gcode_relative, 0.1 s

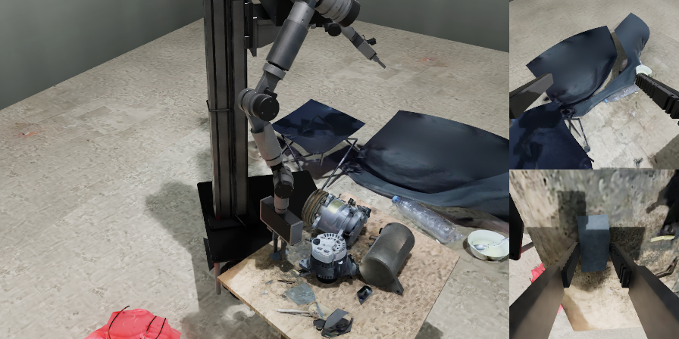R -49 -430 27, -1 -1 -100, 41 -91 1, 32. L 585 399 285, 73 2 -68, 1 -100 -3, 92. Base. Camera -391 -1744 1281, 16 81 -56, 98 -19 0

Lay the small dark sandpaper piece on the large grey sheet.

T1 G91 G1 X-4.1 Y-12.9 Z2.4 A0.2 B0.8 C0.3 S27.5
